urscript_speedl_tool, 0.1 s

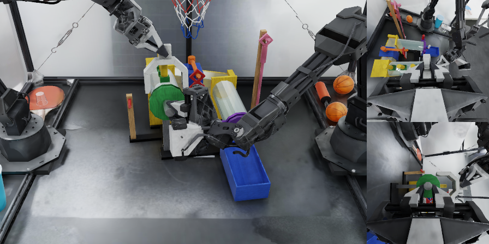R -32 507 747, -69 16 71, -2 -98 20, 22. L -47 389 816, 72 70 -5, 14 -21 -97, 16. Camera 729, 0 59 81, 100 0 0

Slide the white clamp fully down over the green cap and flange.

speedl(in_tool([0.000, 0.000, 0.000, 0.00, 0.00, 0.00]), a=5) # right
rq_move(206) # right
speedl(in_tool([-0.029, -0.001, 0.029, 0.00, 0.00, 0.00]), a=5) # left
rq_move(255) # left
